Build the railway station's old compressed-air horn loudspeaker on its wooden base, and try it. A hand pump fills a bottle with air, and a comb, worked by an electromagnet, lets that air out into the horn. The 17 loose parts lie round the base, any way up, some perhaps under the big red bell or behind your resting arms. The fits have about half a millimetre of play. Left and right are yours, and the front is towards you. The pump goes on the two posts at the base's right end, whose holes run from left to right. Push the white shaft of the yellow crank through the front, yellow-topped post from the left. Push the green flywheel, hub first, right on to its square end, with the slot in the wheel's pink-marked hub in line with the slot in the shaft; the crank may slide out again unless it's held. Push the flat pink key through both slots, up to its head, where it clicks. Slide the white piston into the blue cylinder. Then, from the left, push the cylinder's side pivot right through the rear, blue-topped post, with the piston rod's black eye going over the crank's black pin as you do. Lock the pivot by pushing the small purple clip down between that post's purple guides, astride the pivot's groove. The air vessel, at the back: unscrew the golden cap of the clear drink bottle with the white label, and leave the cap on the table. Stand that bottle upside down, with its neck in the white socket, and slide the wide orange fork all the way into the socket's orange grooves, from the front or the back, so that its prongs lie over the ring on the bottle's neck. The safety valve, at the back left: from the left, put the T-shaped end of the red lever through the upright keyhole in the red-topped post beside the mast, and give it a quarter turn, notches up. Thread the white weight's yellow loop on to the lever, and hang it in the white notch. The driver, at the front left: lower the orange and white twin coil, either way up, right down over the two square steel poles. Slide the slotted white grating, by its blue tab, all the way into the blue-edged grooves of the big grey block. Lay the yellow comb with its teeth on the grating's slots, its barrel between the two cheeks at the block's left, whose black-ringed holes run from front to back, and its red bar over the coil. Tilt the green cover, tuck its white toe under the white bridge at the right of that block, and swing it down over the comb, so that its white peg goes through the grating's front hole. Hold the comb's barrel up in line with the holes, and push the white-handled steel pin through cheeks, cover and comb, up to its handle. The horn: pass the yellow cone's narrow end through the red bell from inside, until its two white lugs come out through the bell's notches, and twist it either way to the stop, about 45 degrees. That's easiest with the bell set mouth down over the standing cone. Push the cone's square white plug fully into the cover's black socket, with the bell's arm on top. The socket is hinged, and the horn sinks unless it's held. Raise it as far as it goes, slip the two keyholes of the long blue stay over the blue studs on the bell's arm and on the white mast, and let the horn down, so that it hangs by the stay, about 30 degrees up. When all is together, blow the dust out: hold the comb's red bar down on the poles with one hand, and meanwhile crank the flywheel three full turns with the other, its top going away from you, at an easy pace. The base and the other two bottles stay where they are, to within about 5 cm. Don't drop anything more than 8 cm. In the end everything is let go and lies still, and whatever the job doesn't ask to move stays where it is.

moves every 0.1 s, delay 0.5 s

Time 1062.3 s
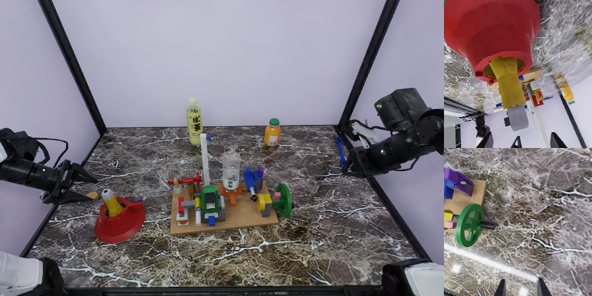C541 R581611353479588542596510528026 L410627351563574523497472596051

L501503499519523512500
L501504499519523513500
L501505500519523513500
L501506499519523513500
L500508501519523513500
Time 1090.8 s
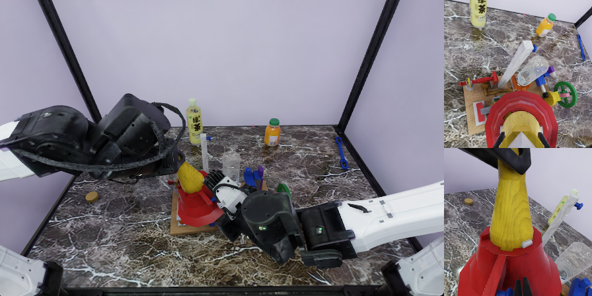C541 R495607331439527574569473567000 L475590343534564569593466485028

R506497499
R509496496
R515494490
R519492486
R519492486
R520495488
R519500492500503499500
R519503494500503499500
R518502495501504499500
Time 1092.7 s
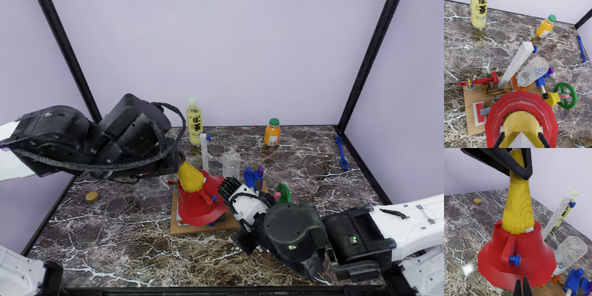C541 R501602322436527572567474569000 L475590344534564569593465486028

R505499501
R502499501
hold
hold
hold
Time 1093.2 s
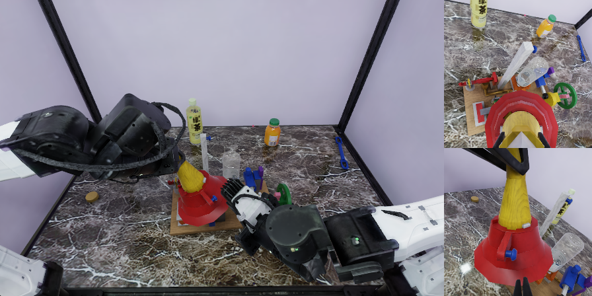C541 R503603323438527573568473568000 L475590344534564569593465486028

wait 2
R503494501498501500500 L498499501
R507487503497501500500 L496498502
R513474505495502499500 L492497505500501501490
R517458507494503501500 L487495507500501502490
R517453508493503502500 L484494509
R522457510492504500500 L482493509501500502490
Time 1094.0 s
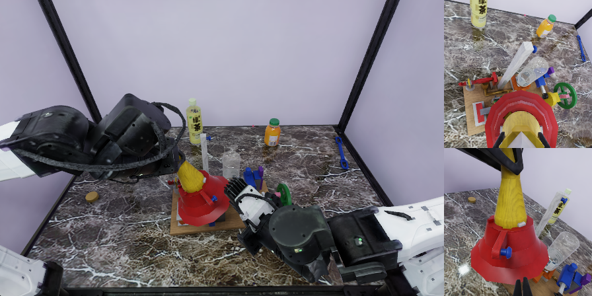C541 R504602323439527574569473567000 L475590344534564569593465486028

R524465510491504497500 L482493508
R524469510490503495500 L482495507500501503490
R531476512488504495500 L480496508500501504490
R538482513486505495500 L479496508499501505490
R539490512485505495500 L480497507499501505490
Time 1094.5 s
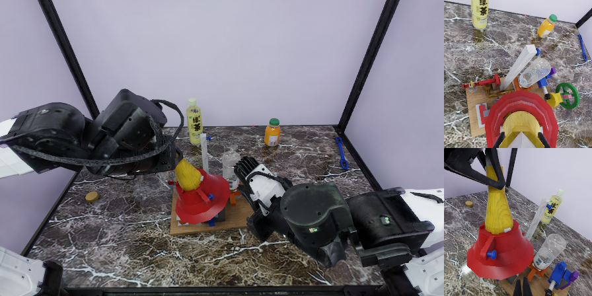C541 R508591325441529575572477566000 L473589345534564569593466485028

R542496512484506495500 L481496507499502504490
R543502513483506495500 L481496506499502504490
R546506514482506495500 L481496506499502504490
R533506508485504496500 L485497503499502503490
R532504506485503498500 L485497503499502503490
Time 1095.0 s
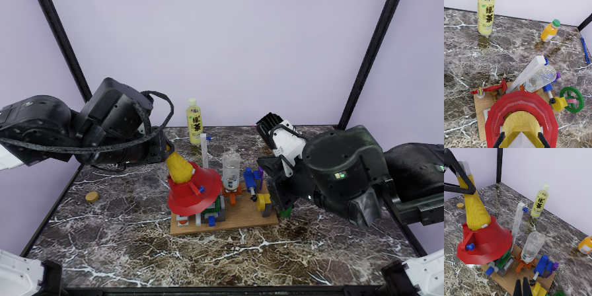C541 R519578330447538576577484562000 L468587349533564569593468484028

R532503506484503498500 L485497503499502503490
R540503511483505498500 L482497505499501504490
R530500506486503499500 L485497503499501503490
R530500503486502500500 L485497503499501503490
R530502504485501499500 L485497503499501503490
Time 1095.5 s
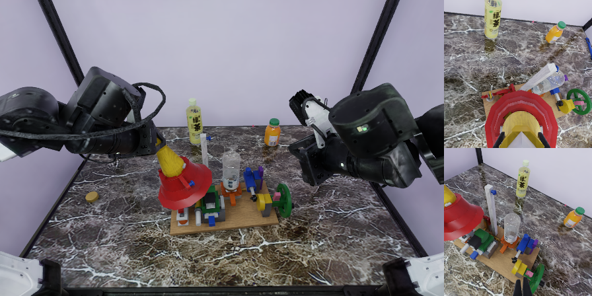C541 R534577337457552574583490555000 L463585352532565569594471483028

R538502510483504499500 L482496505499501503490
R527500505487500499500 L485496503
R523504502486498499500 L485496503499502503490
R523509503485497498500 L485496503499502503490
R528510507484500498500 L484496505499502503490
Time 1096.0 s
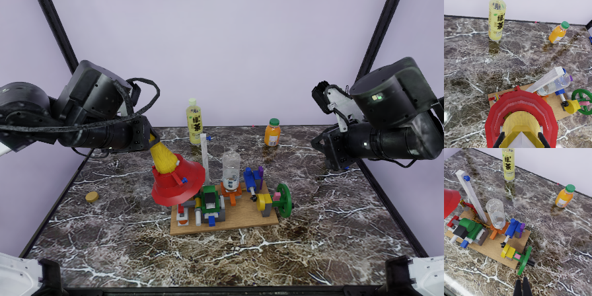C541 R548578342465564569588497547000 L459584355531565569595473482028

R526518507485499498500 L482496506499502503490
R519527504486497499500 L482496505499502503490
R514531502488495500500 L483496504499502503490
R511538502489495501500 L484496503499502503490
R508538502492495502500 L484496503499503503490
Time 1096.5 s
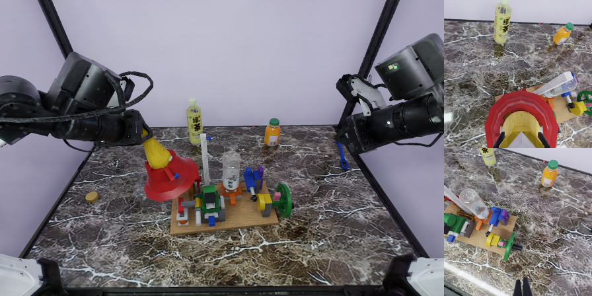C541 R563579347474574562593503536000 L455583357530566569595476482028

R506538505495496503500 L484496504498503503490
R500523506499496503500 L487497502498502502490
R500522510500496504500 L490499502498502502490
R502524512500497504500 L492502504498503502490
R506530512499498504500 L491504506498502503490
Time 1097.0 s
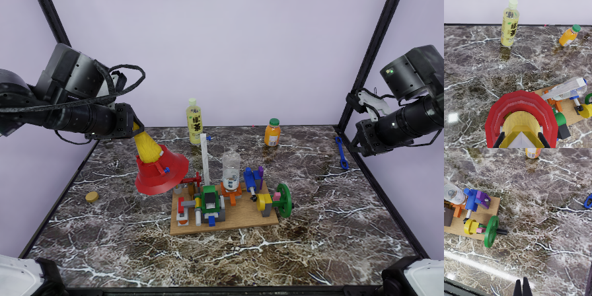C541 R575591350481585549596505529000 L449581361528567569596479482028

R504527510499498503500 L493508511498502503490
R501519511500497504500 L497511514498502503490
R497508510502496504500 L501515518498502503490
R495501508503496504500 L504519522498502502490
R493497506503496504500 L506519523499503502490
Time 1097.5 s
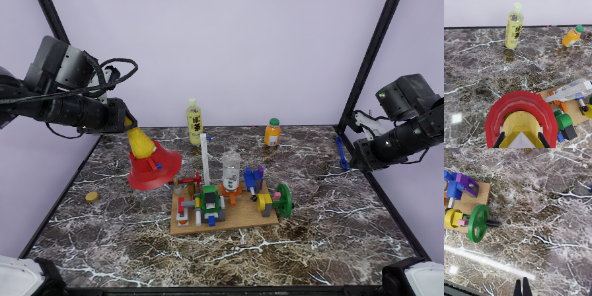C541 R579605350482589543596507526000 L445579363527567569596481481028

R493497505502496504500 L505519521
R494497503501496503500 L505518518
R494498503501496503500 L505514513
R495498503501497503500 L504512512
R496499503 L504512512499501500490
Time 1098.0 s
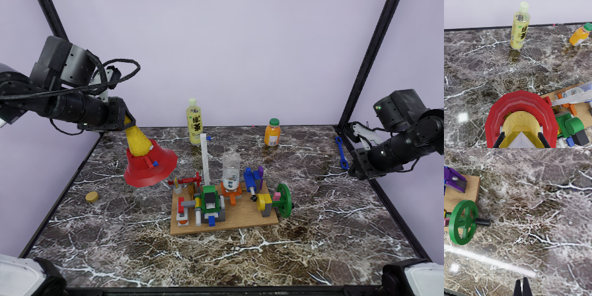C541 R582612352483590541597507525000 L442582368525569568597484481028

R498499502 L503514513
L503516513
L503516512498501501490
L503514510
L502512508
